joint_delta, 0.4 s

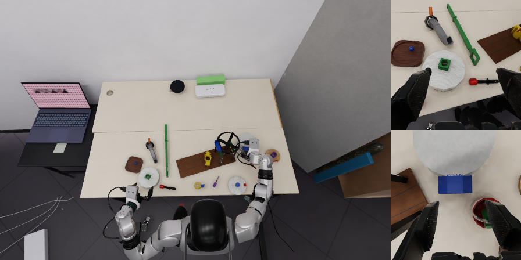R joints -61 -45 5 31 87 83 -48, 373 -250 74, 47 -6 -88, -16 -99 -2, 60. L joints 24 45 70 -38 -49 73 -48, 192 297 148, 81 -26 -52, -23 -96 12, 82. Camera 20 39 1116, 44 0 -90, -2 -100 -1

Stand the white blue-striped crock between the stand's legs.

R464490591518537445506499
